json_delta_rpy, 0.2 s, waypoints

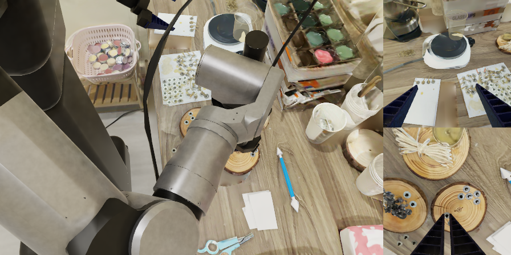R 334 -141 27, 10 10 -99, 71 -71 0, 11. L 248 219 113, 82 -13 -56, -17 -99 -2, 103. Camera 201 -418 682, 7 46 -88, 99 -15 0

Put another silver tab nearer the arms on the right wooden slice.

{"right": {"position": {"x": -0.2, "y": -0.7, "z": -2.1}, "rotation": {"roll": -0.1, "pitch": 0.0, "yaw": 0.0}, "grip": 0.06}}
